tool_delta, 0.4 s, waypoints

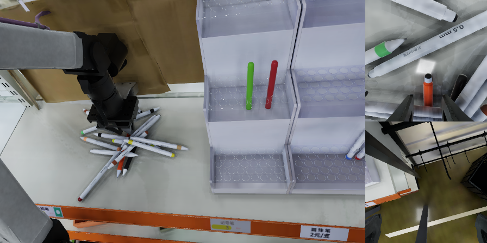R 415 248 66, 16 89 42, 92 2 -39, 90. L -234 527 362, -1 100 -2, 99 1 -12, 26. Camera 550, -14 81 57, 98 18 0

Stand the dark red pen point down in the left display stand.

R500500500500500500500 L498501499499501500499
